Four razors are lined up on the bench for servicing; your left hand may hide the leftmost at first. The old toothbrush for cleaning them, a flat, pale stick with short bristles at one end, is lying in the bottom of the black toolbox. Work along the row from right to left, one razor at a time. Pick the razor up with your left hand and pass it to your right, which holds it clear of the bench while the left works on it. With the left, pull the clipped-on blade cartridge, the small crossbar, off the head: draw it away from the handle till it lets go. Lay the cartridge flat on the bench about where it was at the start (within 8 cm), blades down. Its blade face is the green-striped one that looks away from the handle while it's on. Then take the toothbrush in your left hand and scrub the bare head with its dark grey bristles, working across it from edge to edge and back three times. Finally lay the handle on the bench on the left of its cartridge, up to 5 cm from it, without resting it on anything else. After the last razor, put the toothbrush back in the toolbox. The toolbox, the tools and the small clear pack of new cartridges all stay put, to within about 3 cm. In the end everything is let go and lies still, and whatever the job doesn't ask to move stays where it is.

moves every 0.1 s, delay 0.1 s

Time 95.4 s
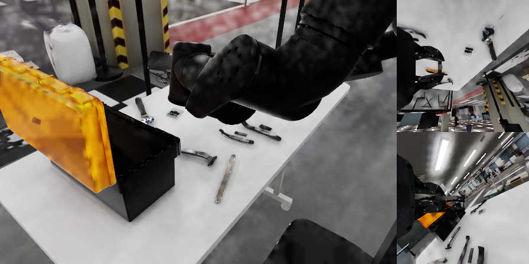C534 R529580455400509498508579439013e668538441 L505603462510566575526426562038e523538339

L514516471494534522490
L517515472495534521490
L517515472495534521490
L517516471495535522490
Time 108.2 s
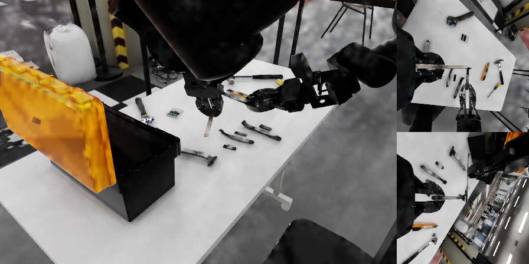C534 R536608452418540541524460588013e661540447 L510604431519587546596494472012e501516327

L507491521
L504492518498500500500
L501494512
L499499502
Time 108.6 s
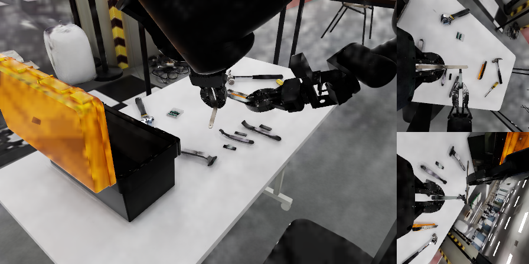C534 R536608452418540541524460588013e661540447 L513601438520588544595493471012e501518334

L496505492499500501500
L495510482498500501500
L496511477497500500500
L497511479
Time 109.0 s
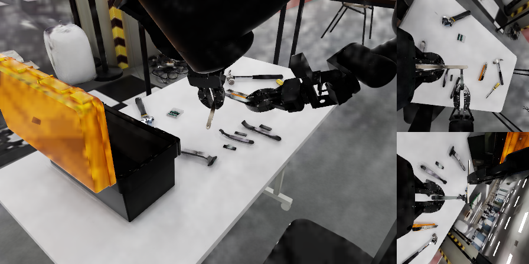C534 R536608452418540541524460588013e661540447 L511602435518588543596494471012e500517333

L498508484
L502503495498500500500
L504499504
L507494516498501500500
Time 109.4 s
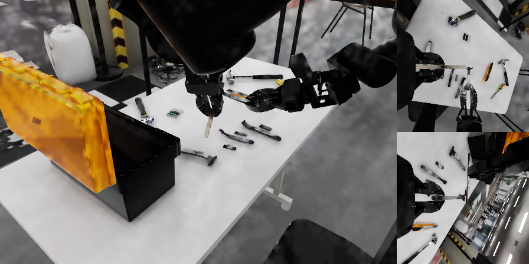C534 R536608452418540541524460588013e661540447 L511604431518590541596493472012e500517331

L505492520
L504491519499500501500
L502494512
L499500500
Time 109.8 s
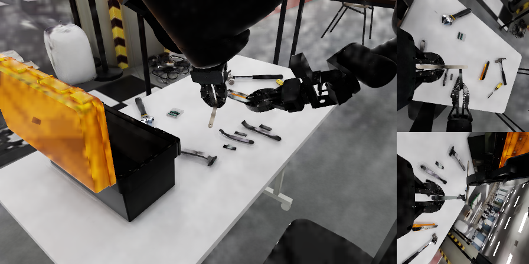C534 R536608452418540541524460588013e661540447 L513601438518590539595494471012e500518338

L496505490
L496504487
L500501490
L498497487e501500489
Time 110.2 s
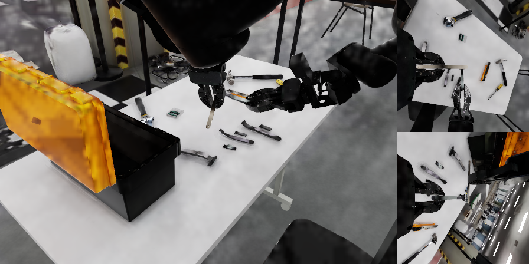C534 R536608452418540541524460588013e661540447 L511601436517591539596494472012e500517337

L496494481
L495496482
L497497487
L500499493
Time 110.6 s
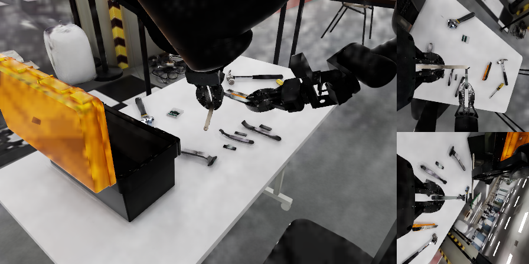C534 R536608452418540541524460588013e661540447 L510599430517591539596494471012e500516332

L501500497
L502501498
L501501498
hold
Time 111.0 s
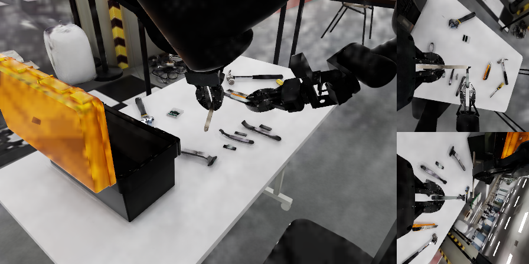C534 R536608452418540541524460588013e661540447 L510599429517591539596494471012e500516330

hold
hold
L501505492498500501490
L501509485496501502490
R498502492497501498490 L502520468493501504490
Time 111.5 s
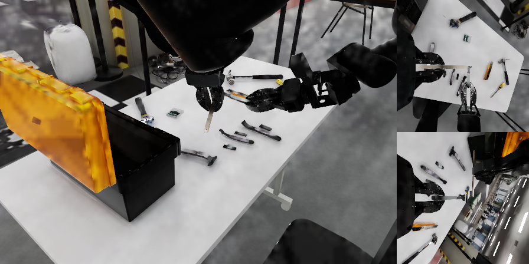C534 R536608452418540541524460588013e661540447 L510600427517591537596494471012e500515329

R497504485494502497490 L504528454490501506490
R493508466487504494490 L506532443488502506490
R491514453482505490490 L506531442488503506490
R487513443478506489490 L503526439489502505490
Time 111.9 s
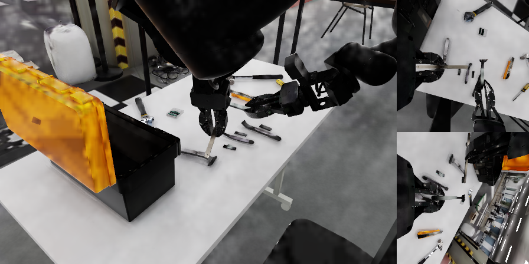C534 R534612443423551538525469592013e658542441 L511610409510597524595498470012e501515324

R487514442477507489490 L503521437491502504490
R488516448480506490490 L500521444493501504490
R491521457483505491490 L501523452495501503490
R497528475489504494490e479504495 L502527471497501501490
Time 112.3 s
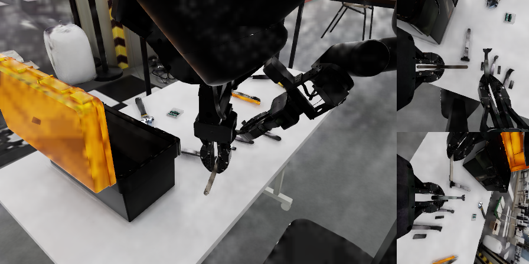C534 R529618420435572525530494595013e649546427 L511619386504599513595500468012e503513315

R499530489495502497490e484504508 L501530484
R501526500 L501525494
R501520500 L501519496
R500512499 L501512499
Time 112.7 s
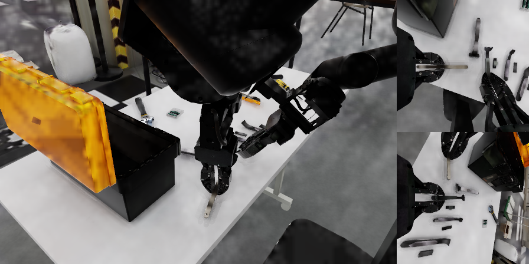C534 R529628415439576521533500594013e643547426 L511629380503599511595500468012e505514313

R501508500e494502514 L501507499e505507501
R500504500500500500514e494502517 L501503499499500501517
R500503503501499499511 L501502500499499501517
R501502501501499499509 L500501502500500500514
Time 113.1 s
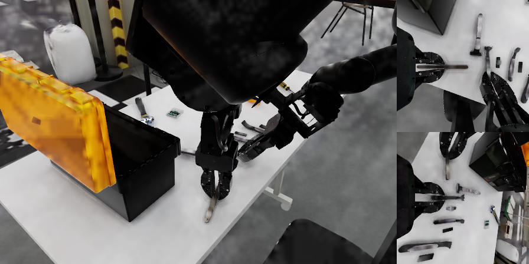C534 R528631415439576521533501594018e641547429 L511632380503599510595500468018e506516313

R502502501 L500500501500500500506
R501502501
R501502501
R501501501
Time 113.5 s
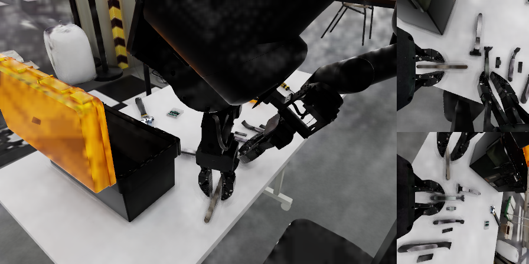C534 R528631415439577521533500595023e641547430 L511632380503599510595500468027e507516313

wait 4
R502494499 L499494500
R504488499 L499488499
R507475503493504503510 L497478504501506500500
R510465508487508506510e529494516 L495472508501511500500
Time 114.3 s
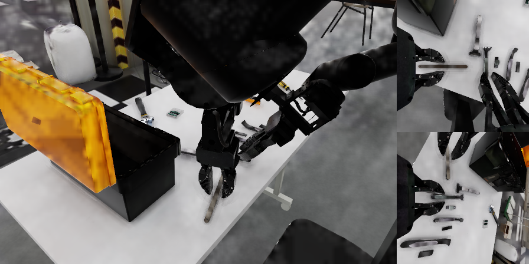C534 R529627415439577521533501594025e643547431 L511628380503599510594500467028e505515313

R511463522478514510507e539490519 L492479518500524501500
R510464531471519514500 L490489526500535501500
R513467540469522514500 L490494531500539500500
R514469540468522514500 L486497529499540501500
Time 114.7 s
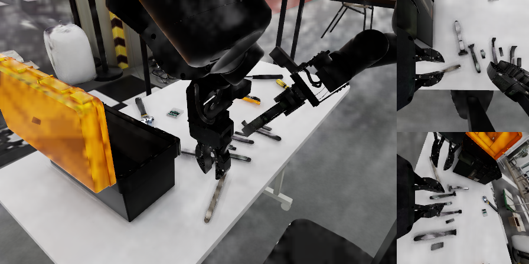C534 R533613423430571507549540578033e658543436 L509621389507599509574500433028e499509319

R514468542468522515500 L484498530499541501500
R514469541468522514500 L484498530499541501500
R514469541468522513500 L483497531499541501500e491496535
R513468541468522514500 L483497531499541501500e494498540
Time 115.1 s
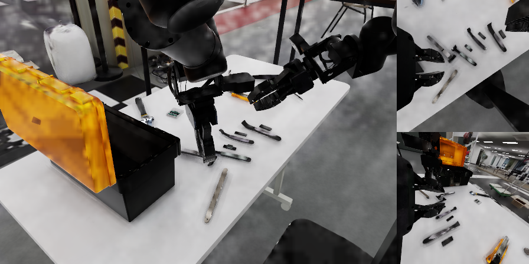C534 R537599438417556499553579530033e672536435 L505620402511599503521500402028e493504333

R514470540470522514500 L483498531500539501500
R514472539471521513500 L483497530500537501500
R510479528479515509500 L486498520499526501500
R506487519488509505500 L489499513499516502500
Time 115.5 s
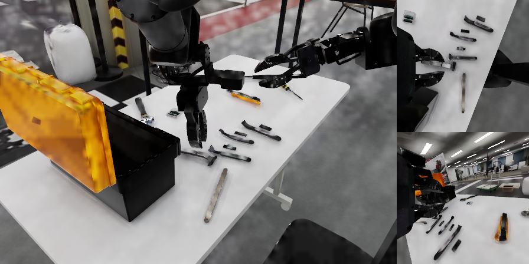C534 R542586453408539503537590478033e678531431 L500619415511599497467501406028e492503349

R502493508494504503500 L494501504499508501500
R501497503 L498500500
L498501498
L499501498
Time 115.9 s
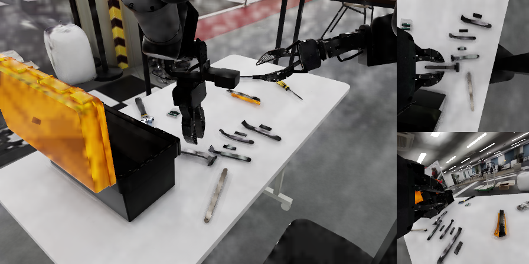C534 R542584456407536505533589469033e679530430 L498618417510599495457500410028e492503356

L499501498
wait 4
L500505499
L501510499
L503520498
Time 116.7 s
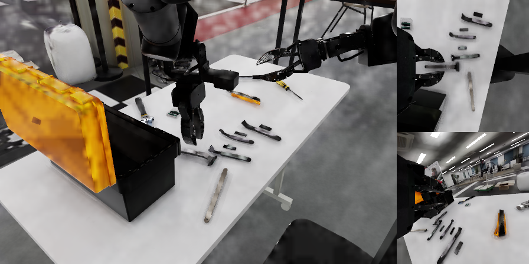C534 R543584456407536506533589468033e679530430 L498620417509599495457500410028e493503356

L504527497
L504525496
L503519497
L502511499
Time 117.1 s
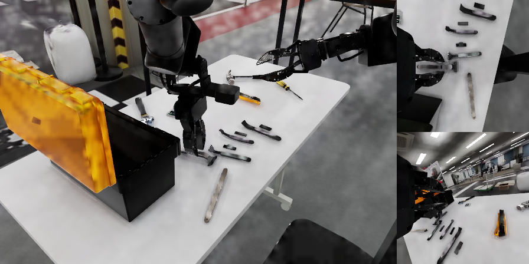C534 R543584456407536506533589468033e679530430 L499629417510599495457500410028e495507359

L501506499
L501503499501500500472
L501502499501500500472
L501501498500500500482
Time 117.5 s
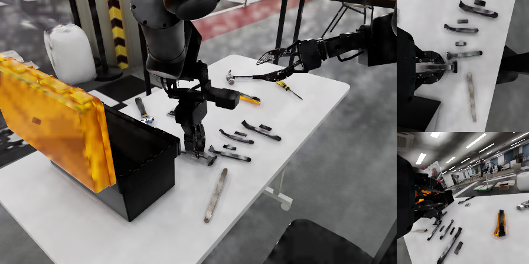C534 R543584456407536506533589468033e679530430 L499631417509599496457500410016e496509360

L501501499499500500488
L501501499499500500488
L501501499500500500488
hold
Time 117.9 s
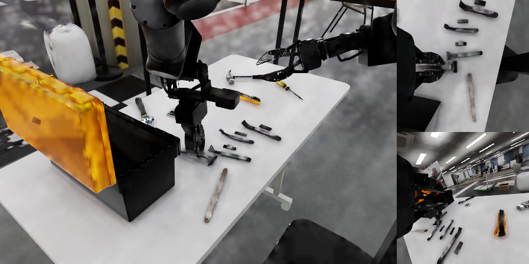C534 R543584456407536506533589468033e679530430 L499631417509599496457500410013e496509360

hold
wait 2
L500493499
L500485499
L500472505501492499490
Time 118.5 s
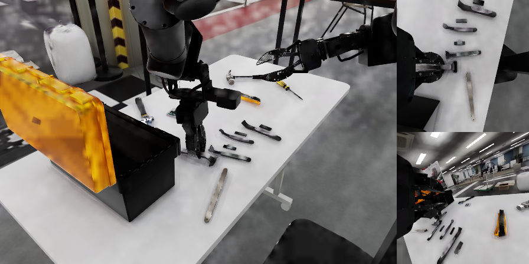C534 R543584456407536506533589468033e679530430 L500630415510599495456500410013e495508358

L501462511502484497490
L504467516503468494490
L506474521503454491490
L510480520503449489490
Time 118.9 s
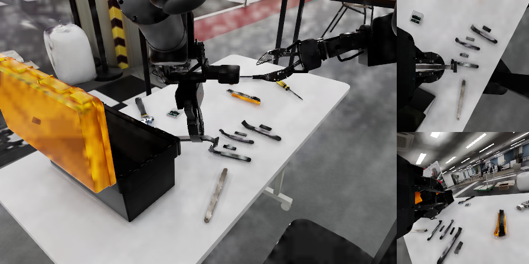C534 R543584456407536506533589468033e679530430 L501618419517599501492503400013e493505349

L510481521503448489490
L511481522502449486490e510518480
L511480523500450482490e513522486
L510479524498451477490
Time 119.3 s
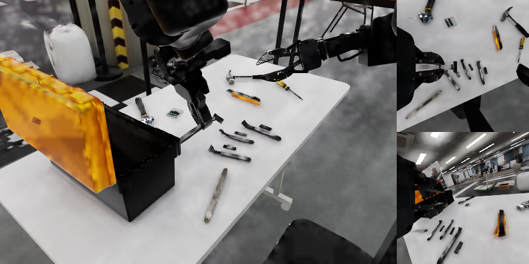C534 R543584456407536506533589468033e679530430 L505611427527594520564498423013e495511340

L509478525498453473490
L506478526498454472490
L504480524497453472490
L505479524497454470490
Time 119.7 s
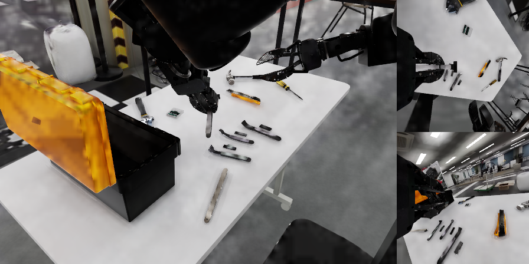C534 R543584456407536506533589468033e679530430 L510603436541582540591463482013e502520340

L506479523496455468490
R497499497496498505500 L505479523493458464490e540536519
R495497494492495510500 L507478524493462460490e540531528
R491500490485489517500 L506477524494465458490
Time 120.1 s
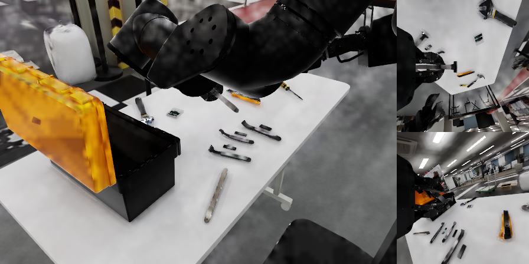C534 R542582454405530502528589464033e678531432 L514595446545566560557427537013e516533344

R487498487479484524500 L505479522493466457490
R489503492484487518500 L504485517495475467490
R491505497490491511500 L503491511496482476490
R495503497496496505500 L501496504498492489490e505503489
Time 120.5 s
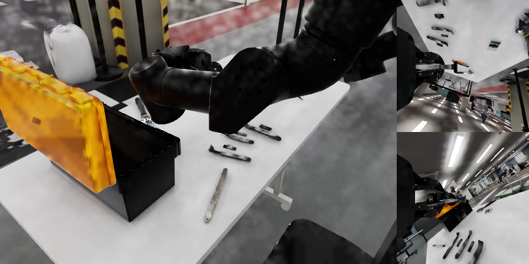C534 R538580449402500481510584446033e669536446 L516588453547548574497417556013e528541351

R498504501 L499497502500498498490e496499489
hold
L499498501
L498498501
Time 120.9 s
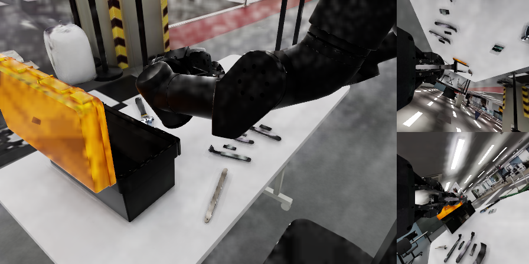C534 R537580449402497479509583445033e665538448 L517588454547546575490418557013e529542348

L498498501
L498498501
L499499501
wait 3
R494501499499499500500
R488501497
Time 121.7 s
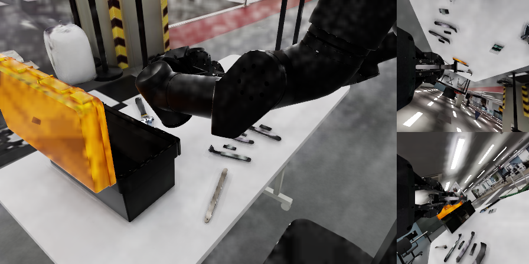C534 R537581449402497479510583445033e665538448 L516588454546546576490418556013e529542349

R478500497
R472500496499500501500
R479499497
R488499499
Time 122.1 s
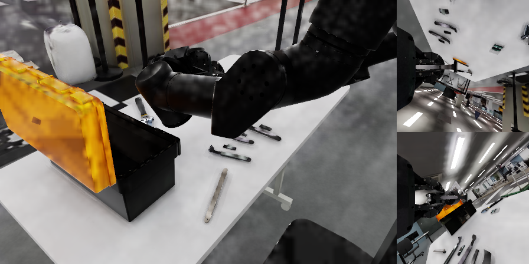C534 R529581447403496478510582444033e659541448 L516588454546546576490418556013e529542348

R494501501500500500467
R497500501500500500467
R499500501500500500477
R499500500500500500486
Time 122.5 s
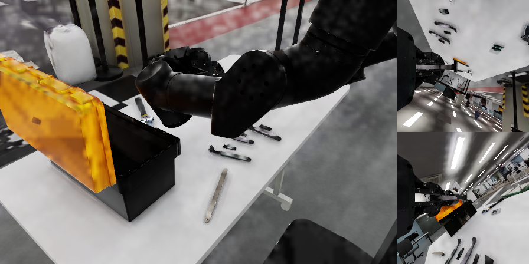C534 R526581447403496478510582444014e657542448 L516588454546546576490418556013e529542348

R499500500500500500486
R499500500500500500486
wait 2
L500499499500500500540
L500499499500500500540
L498499497500500500540
L497499494500499500522e494498486
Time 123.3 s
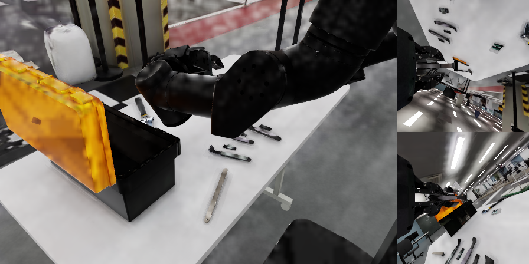C534 R526581446403496478510582444014e657542447 L516587454546546576490418556044e530542348

L493499493499494504510e506503474
L494501493497490508500
L496503498497483512500
L494504503498478515500
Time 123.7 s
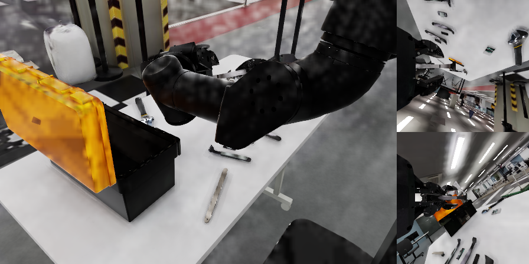C534 R526581446403496478510582444014e657542447 L512587453532552579491418557059e535544340

L497502505499476515500e558509475
L496503505498475515500e554504480
L502504505497478515500
L504502507498480513500
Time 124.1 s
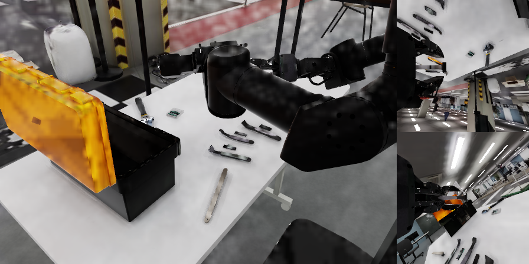C534 R526581446403496478510582444014e657542447 L507590454489558581491418557059e557547332

L504501505500485508500e526499500
L505501504500491505500e507499496
L503502501499497503500
L505501501
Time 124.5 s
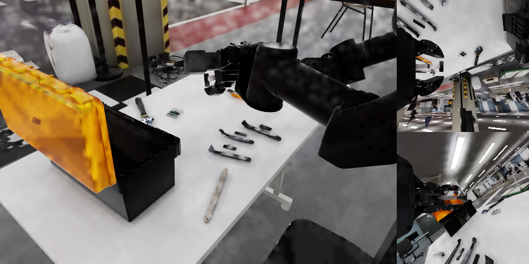C534 R526581446403496478510582444015e657542447 L507590456466556576490418556059e568547332

L501502499
L501502499
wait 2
L500503502
L499505504
L497506508e481501500
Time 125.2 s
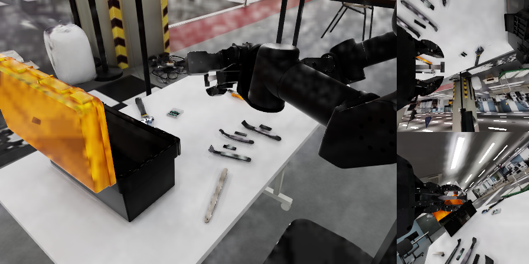C534 R526581446403496478510582444015e657542447 L507591456466556576490418556059e567547333

L496508510e476501501
L498506508
L500503506
L499501503500501500460e484499497
